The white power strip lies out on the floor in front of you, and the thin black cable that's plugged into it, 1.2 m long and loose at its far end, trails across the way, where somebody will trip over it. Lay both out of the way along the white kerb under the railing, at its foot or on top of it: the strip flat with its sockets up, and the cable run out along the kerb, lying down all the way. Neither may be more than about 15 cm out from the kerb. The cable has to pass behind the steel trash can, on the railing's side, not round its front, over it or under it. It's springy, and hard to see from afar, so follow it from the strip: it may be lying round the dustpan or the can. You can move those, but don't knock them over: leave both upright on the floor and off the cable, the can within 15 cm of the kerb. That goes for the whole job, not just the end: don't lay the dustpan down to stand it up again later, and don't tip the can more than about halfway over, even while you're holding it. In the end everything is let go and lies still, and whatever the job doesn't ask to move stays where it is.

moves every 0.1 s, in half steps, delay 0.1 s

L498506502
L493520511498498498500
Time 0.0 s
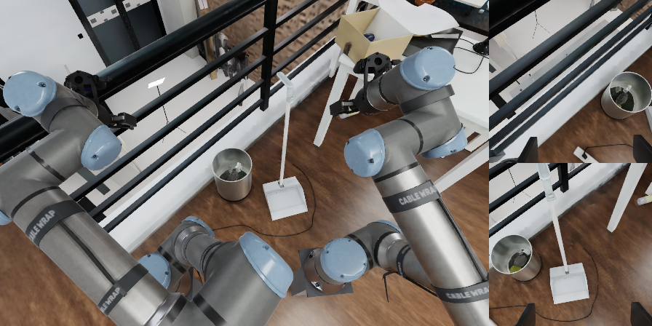C559 R575643380493588548599502510087 L405643366495588548599499511088

L484544523496496496500
L477576536495492492500
L474612550493488489500
L473646562489484487500
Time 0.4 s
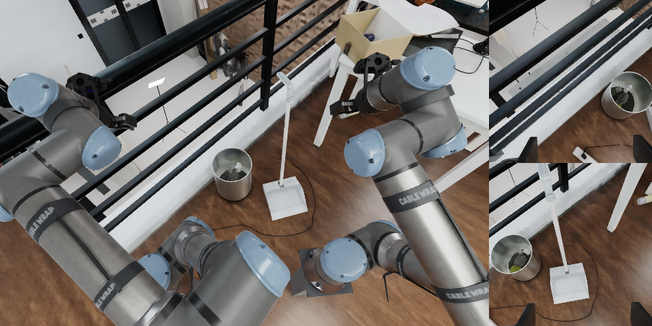C559 R575643380493588548599502510087 L403648368496588547599498513088

L478680568487482487500
L490710571485478485500
L506738569483476485500
L525760558483474485500
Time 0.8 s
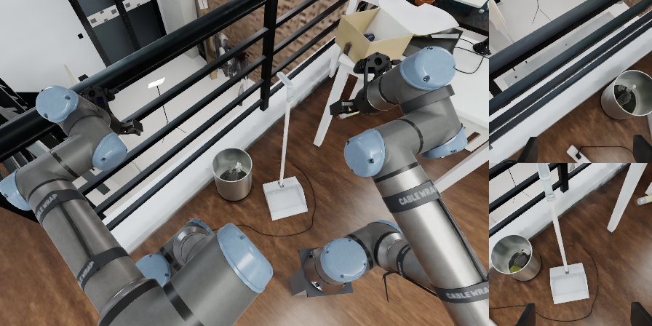C559 R575643380493588548599502510087 L400668376498591542598493520088

L527704540487480489500
L544714526485478489500
L561722509485476489500
L581742491483474488500
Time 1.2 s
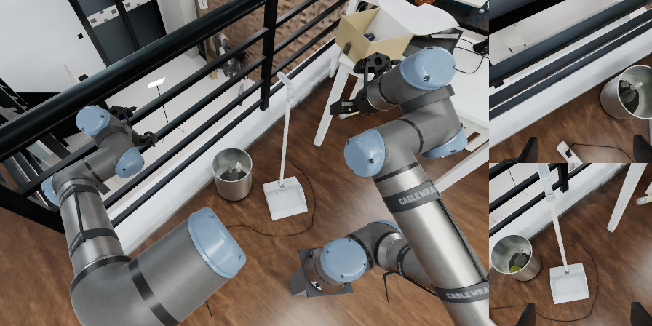C559 R575643380493588548599502510087 L403695382499593536595489530088

L569694486487478493500
L583698467485478493500
L593694448484476495500
L605700427484474495500
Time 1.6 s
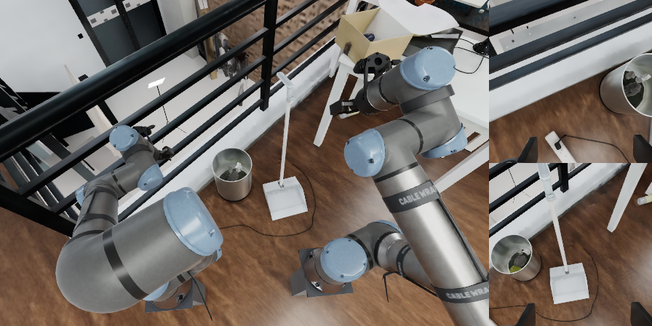C559 R575643380493588548599502510087 L412721381500595530591488540088

L615696406484472497500
L616682388484472497500
L611658377486474499500
L599632374486476499500
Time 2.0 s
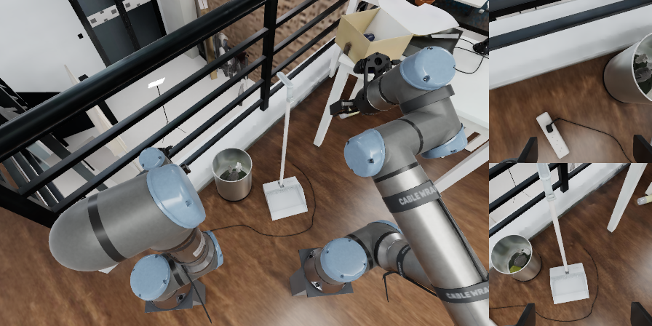C559 R575643380493588548599502510087 L425744371499597524586489551088

L587606379488478501500
L572582392490482501500
L556560408492486501500
L538540431496490502500
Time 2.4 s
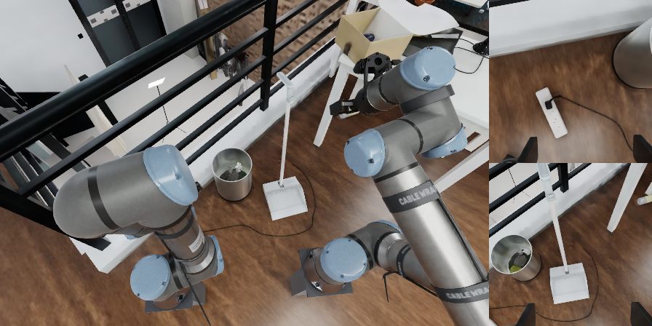C559 R575643380493588548599502510087 L436758357497598518580492559088

L524524456498494502500
L512512473
L507506487
L503504492
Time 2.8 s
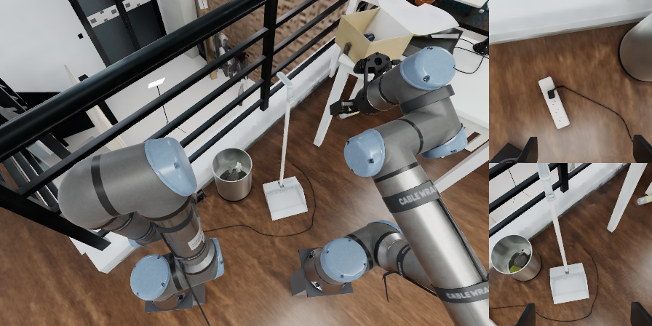C559 R575643380493588548599502510087 L439762351495598517579493561088

L502502496
hold
hold
L500502502
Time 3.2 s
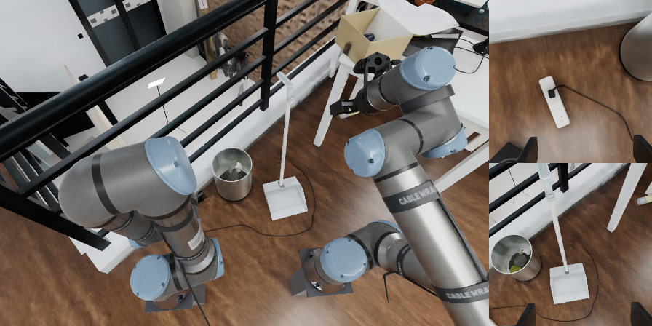C559 R575643380493588548599502510087 L440762350495598517578493562088

L495508512498498498500
L488518523498496498500
L479532538496494498500
L469550552496490498500
L462572563496488498500
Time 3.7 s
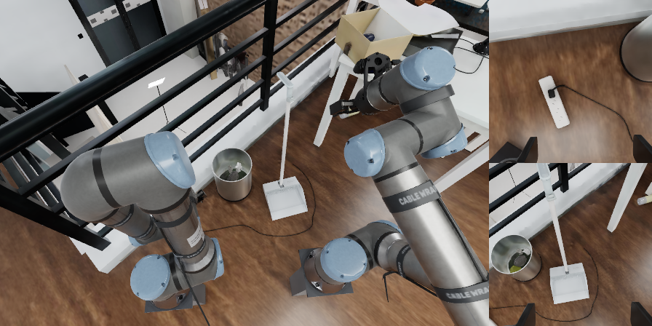C559 R575643380493588548599502510087 L439764352496599516578493563088

L456594572494486497500
L451618574494484497500
L447644574492482495500
L448668566492482495500
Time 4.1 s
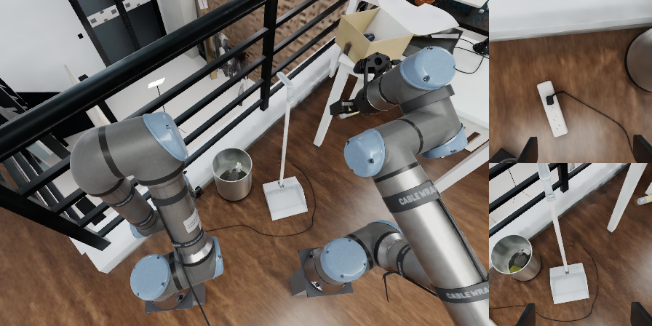C559 R575643380493588548599502510087 L434775360496599513574494567088

L449692554492480495500
L455714538492480495500
L460732519492478495500
L470744495490478495500
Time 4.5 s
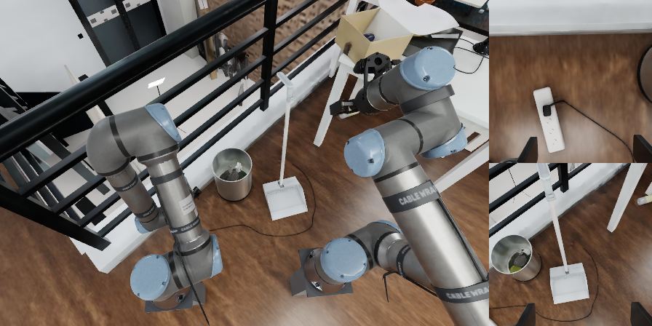C559 R575643380493588548599502510087 L428796367497599510568495573088

L480750472490478495500
L490752449490480495500
L502746430490480495500
L514734413492480495500
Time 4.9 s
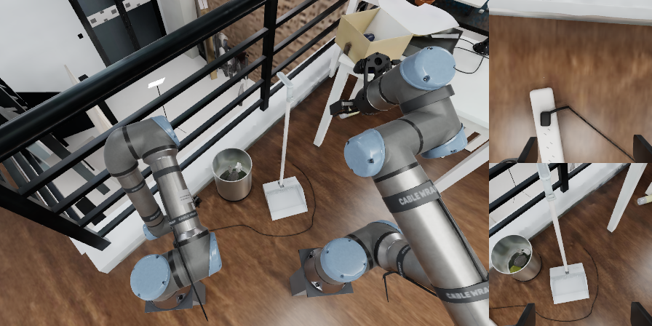C559 R575643380493588548599502510087 L425826365498600505562497579088

L523718402492482495500
L529696394494484497500
L533670396494486497500
L533642402494488497500
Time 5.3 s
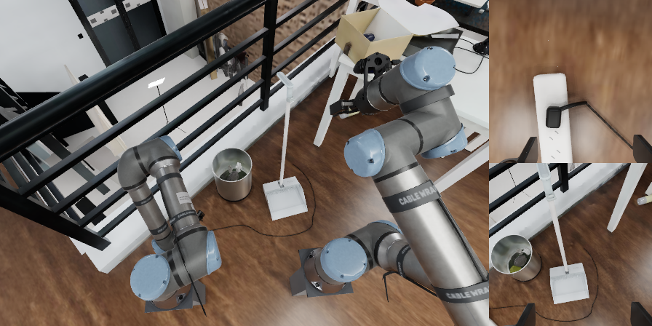C559 R575643380493588548599502510087 L427853354500600502555499583088

L529612418496490498500
L521580438496492498500
L513550461
L508528479
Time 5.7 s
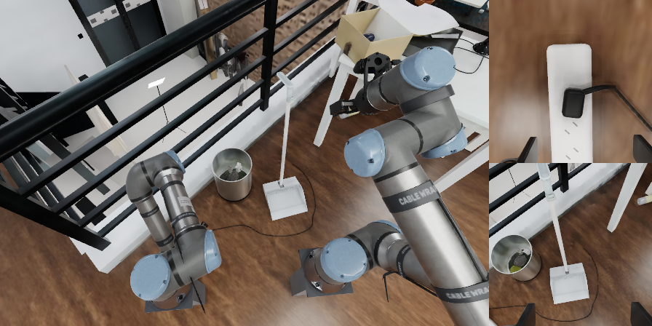C559 R575643380493588548599502510087 L431867344501600500552500586088

L503514490
L500508498
L500504500
hold
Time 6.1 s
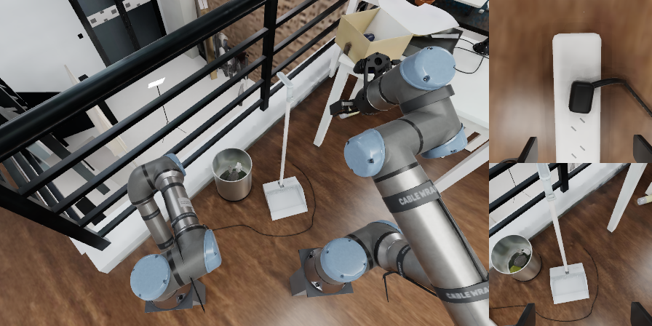C559 R575643380493588548599502510087 L432870341501600499551500586088

hold
L498512502
L498520502
L496528500
L498530500
L498530498
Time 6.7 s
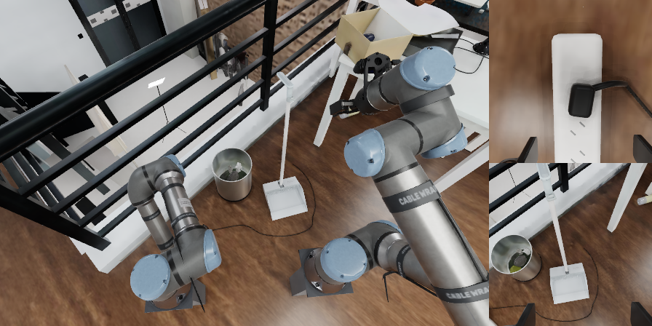C559 R575643380493588548599502510087 L432872342501600500550500586088

L498528498
L498524498
L498522498
L498520498
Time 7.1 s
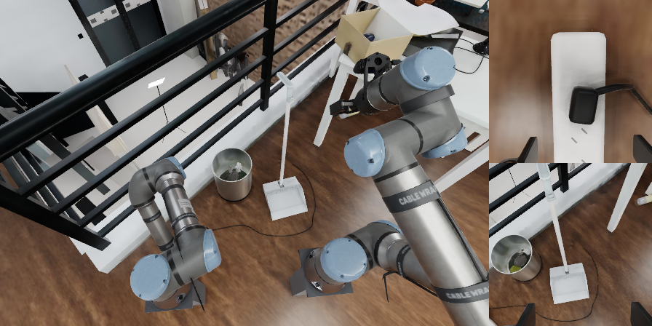C559 R575643380493588548599502510087 L431875342501600500550500586088

L498520498
L498518500
L500516500
L500514500
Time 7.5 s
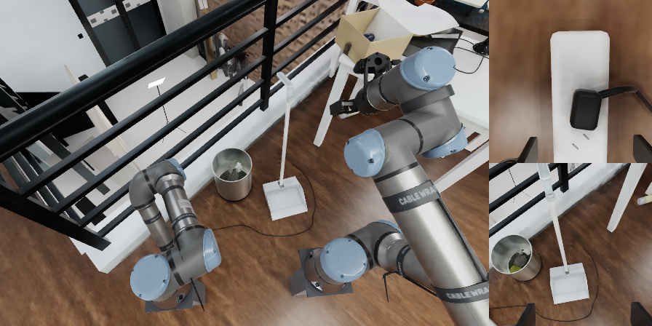C559 R575643380493588548599502510087 L431878342501600500550500586088

L500514498
L500512498
L500512498
L500510498
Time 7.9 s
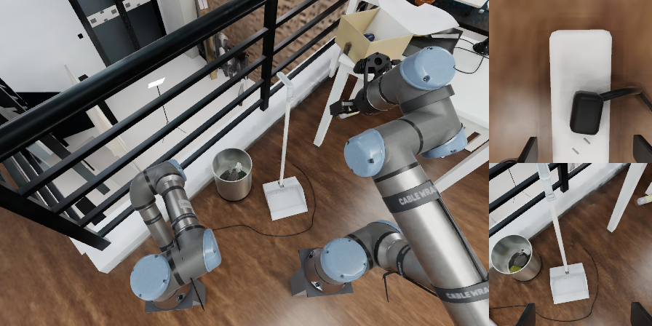C559 R575643380493588548599502510087 L431879342501600500550500586088

L500508500
L500508500
L500508500
L500508498
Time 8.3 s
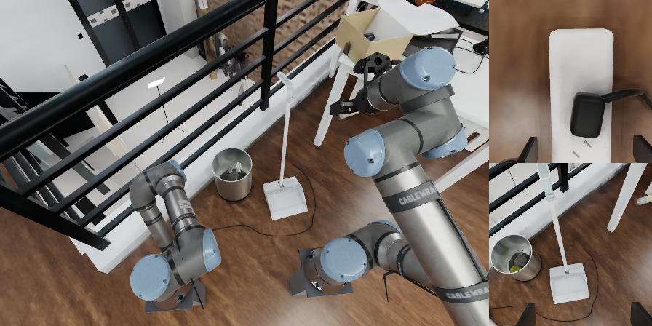C559 R575643380493588548599502510087 L431881342501600500550500586088

L500508498
L500508498
L500508498
L500508500
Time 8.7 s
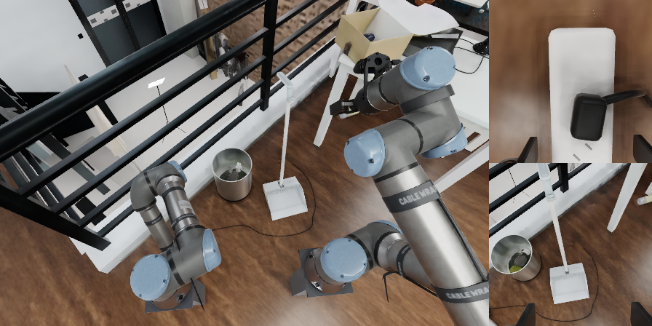C559 R575643380493588548599502510087 L431882341501600500550500586088

L498508500
L500506500
hold
hold
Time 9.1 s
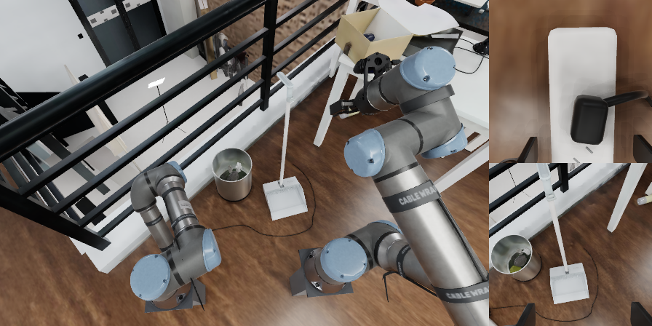C559 R575643380493588548599502510087 L431883341501600500550500586088

hold
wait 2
L500500498500500500460
L500500498500500500460
L500500500500500500460
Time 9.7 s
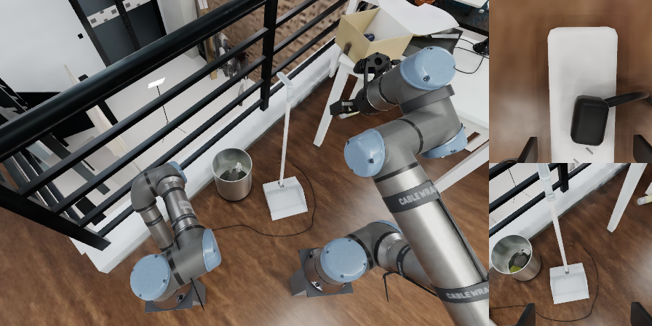C559 R575643380493588548599502510087 L431883341501600499551500586088

hold
L500498500500500500460
L500498500500500500460
L500498500500500500460
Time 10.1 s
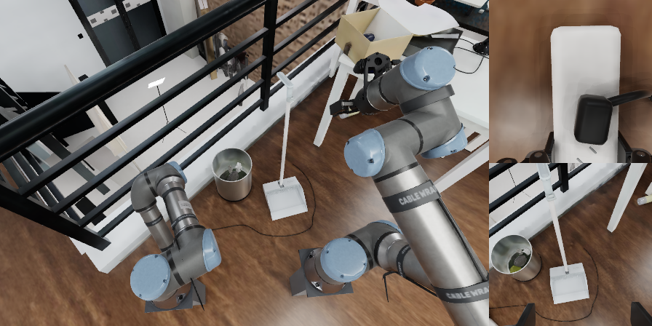C559 R575643380493588548599502510087 L431883341501600499551500586055

L500498500500500500460
L500500500500500500460
L498500502
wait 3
L498492502
L500484502
L502462502
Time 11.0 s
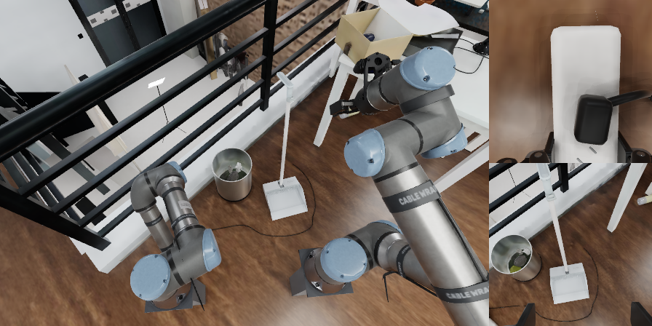C559 R575643380493588548599502510087 L431883341501600499551500586055

L504444502
L509414509500498500490
L513390515500496500490
L520366526502494498490
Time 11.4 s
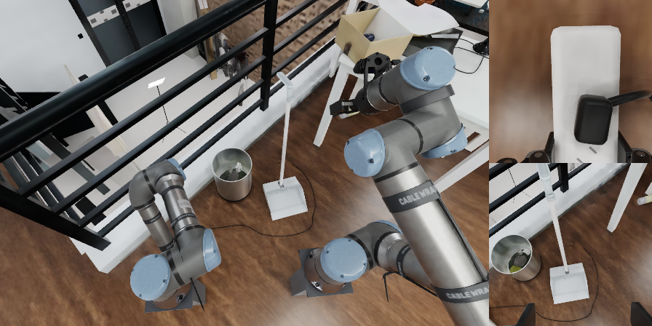C559 R575643380493588548599502510087 L431876342501600499550500586055

L525346532502492498490
L533334541502490498490
L538326547502490498490
L533366537502492498490
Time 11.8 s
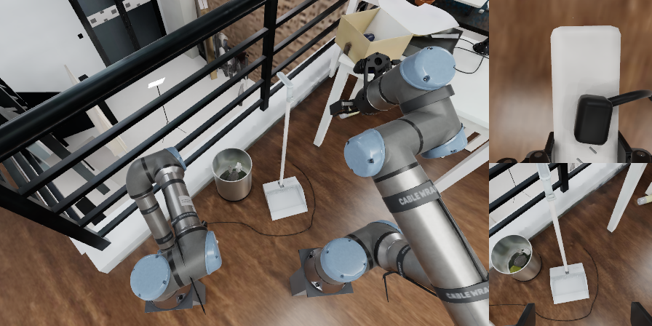C559 R575643380493588548599502510087 L433859346502600500548499588055

L535366539502492498490
L537362541502490498490
L538348543504490498490
L542334546504488498490
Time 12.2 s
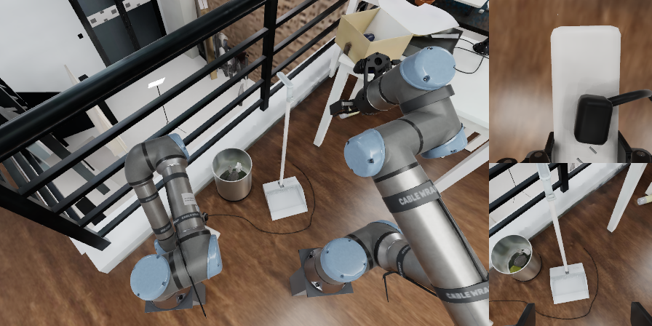C559 R575643380493588548599502510087 L437842351502600501544498590055

L545324542506488497490
L536364529504490496490
L536362525504490496490
L534358521506490495490
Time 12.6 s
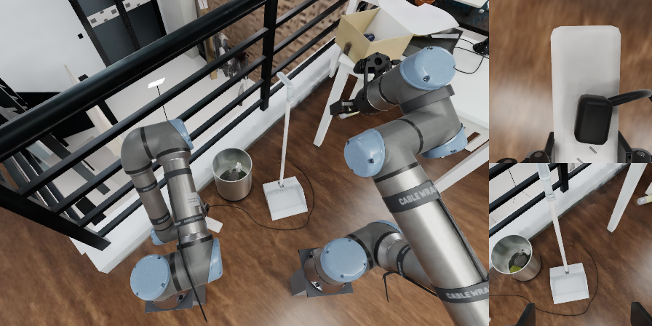C559 R575643380493588548599502510087 L442822357503600504540495592055

L538342519508488495490
L541328518509488493490
L543318516511486493490
L533360509508490495490
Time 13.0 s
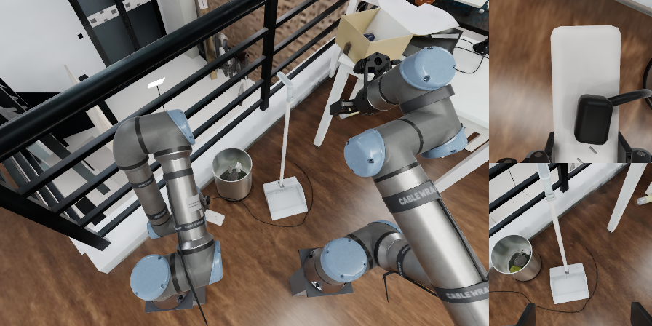C559 R575643380493588548599502510087 L446804360505600507536492593055

L533358509508490495490
L533354509509490493490
L537340511511488493490
L541326512511486491490
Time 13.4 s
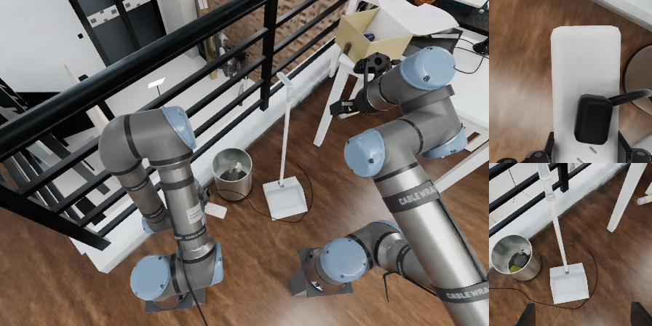C559 R575643380493588548599502510087 L450786361507599511531487594055

L543318512511486491490
L534360507509490493490
L534358507508490495490
L534354507508490495490
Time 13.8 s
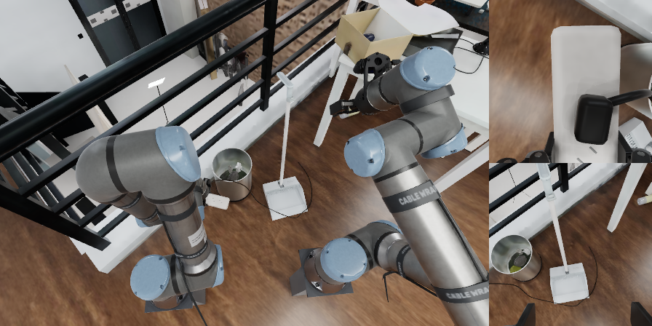C559 R575643380493588548599502510087 L454766363510598516526482595055

L535340511511488493490
L537324515513488491490
L529362511511490493490
L529356511511490491490
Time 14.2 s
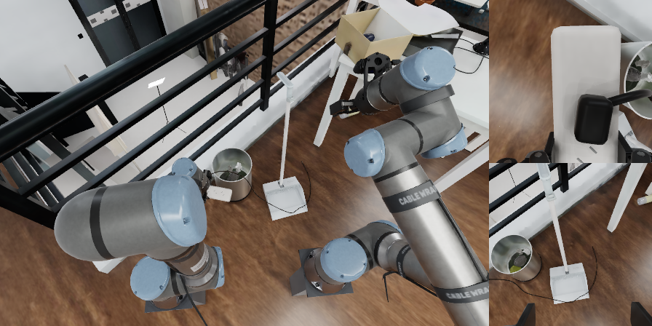C559 R575643380493588548599502510087 L458747365512597520521478595055

L527352510513490491490
L527334512515490487490
L527320514519490486490
L521358512515494489490
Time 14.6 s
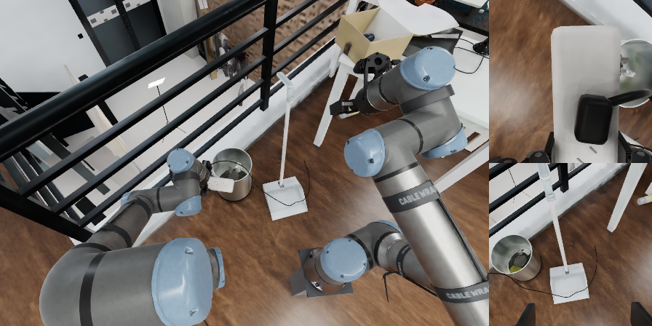C559 R575643380493588548599502510087 L461730366514596526516472595055

L519354512517492487490
L519348512517492487490
L521332514519492486490
L523318514519492486490
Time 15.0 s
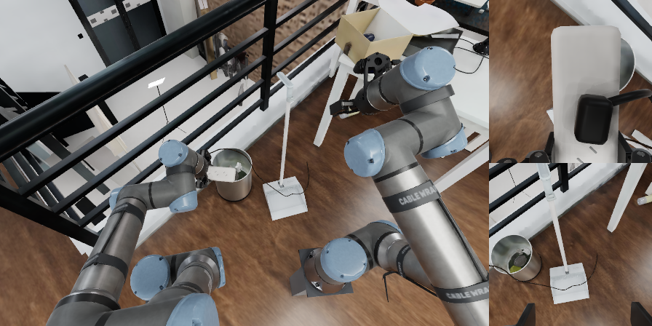C559 R575643380493588548599502510087 L464711368518593533511465593055

L517358512515494487490
L517354512515494487490
L519348512517492487490
L521334516519492486490
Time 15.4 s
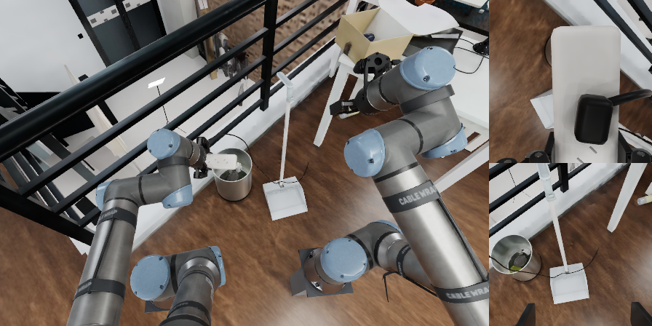C559 R575643380493588548599502510087 L466692369522589540506458590055

L530324523521490484490
L524362520517492487490
L530362527517492487490
L541364538517494485490
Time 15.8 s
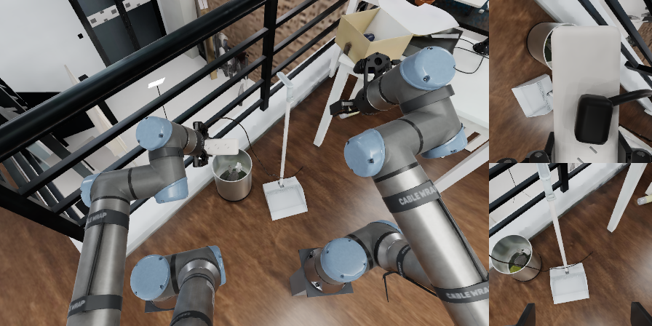C559 R575643380493588548599502510087 L469673371526584548500450587055

L552356551519494484490
L567352566520492482490
L577352581522492480490
L563388566515494485490
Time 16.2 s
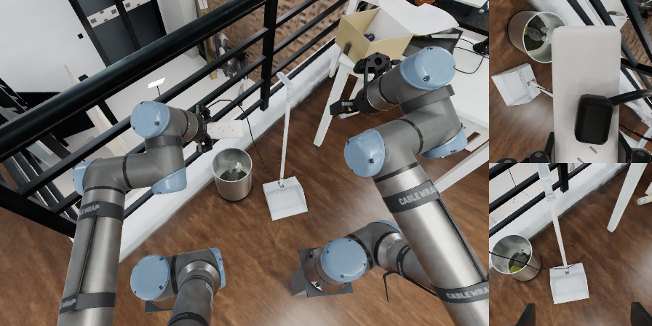C559 R575643380493588548599502510087 L474657377529578555494444583055

L568390572517494483490
L574390579517494483490
L579386585519494484490
L583384587520494482490
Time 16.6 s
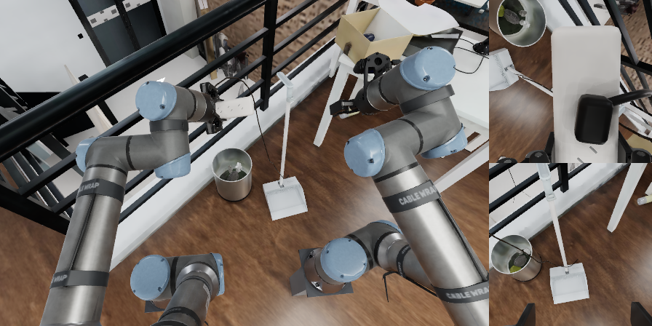C559 R575643380493588548599502510087 L482643386533572561488439578055

L575396581517494483490
L568406572515494485490
L551428557511496489490
L540444544509496491490
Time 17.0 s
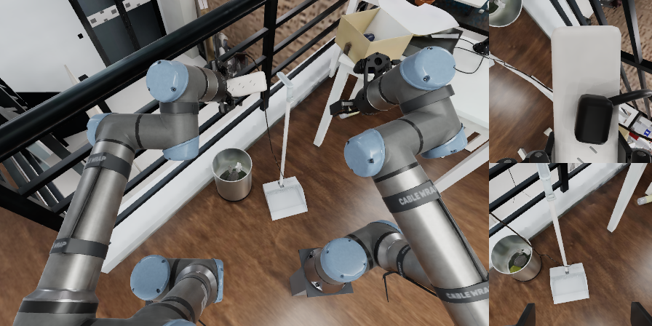C559 R575643380493588548599502510087 L491630395536565567482434573055

L526464528506498495490
L517478517
L509488509
L506494505
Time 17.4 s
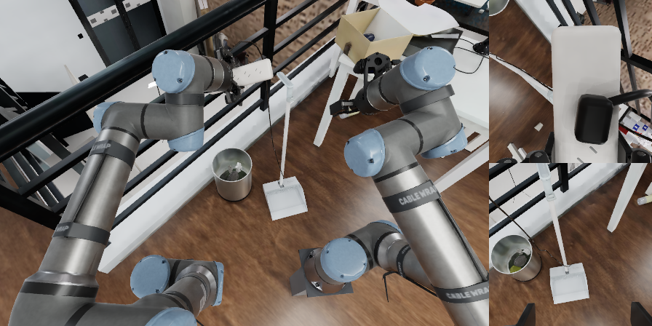C559 R575643380493588548599502510087 L495625399537562570479432571055

L504498502
hold
hold
hold
